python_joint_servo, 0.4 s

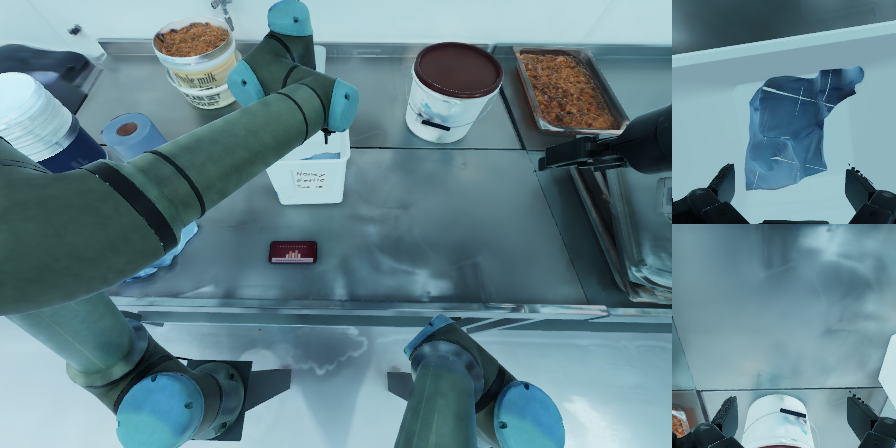R joints 45 -126 111 -95 -71 -42, 375 -363 421, 46 1 -89, -2 100 0, 87. L joints 60 -69 84 -111 -89 -23, 636 95 212, 8 -2 -100, 11 99 -1, 88. Camera 79 7 766, 46 2 -89, 2 -100 -1
right.servo_j([0.791, -2.204, 1.939, -1.665, -1.235, -0.726])
right.gripper.move(0.087)
left.servo_j([1.044, -1.196, 1.464, -1.930, -1.555, -0.406])
left.gripper.move(0.088)

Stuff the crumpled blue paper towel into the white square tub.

right.gripper.move(0.088)
left.servo_j([1.022, -1.559, 1.606, -1.967, -1.491, -0.523])
